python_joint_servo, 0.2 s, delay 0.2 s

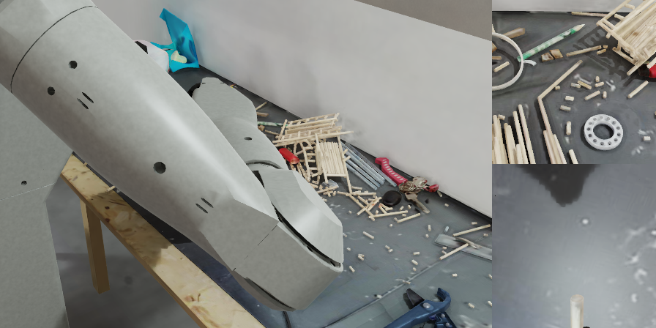R joints -35 -45 73 117 40 -50 83, 360 -95 74, 0 -1 -100, 96 28 0, 4. L joints -31 4 2 -126 5 26 0, 450 233 163, 94 -2 -34, -2 -100 1, 89. Camera -136 -877 703, 51 70 -49, 81 -59 0
right.servo_j([-0.606, -0.792, 1.266, 2.046, 0.695, -0.880, 1.456])
right.gripper.move(0.004)
left.servo_j([-0.539, 0.062, 0.037, -2.204, 0.084, 0.449, -0.003])
left.gripper.move(0.089)

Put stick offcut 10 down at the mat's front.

right.servo_j([-0.545, -0.732, 1.278, 2.098, 0.831, -0.949, 1.533])
right.gripper.move(0.000)
left.servo_j([-0.539, 0.063, 0.041, -2.208, 0.086, 0.453, -0.001])
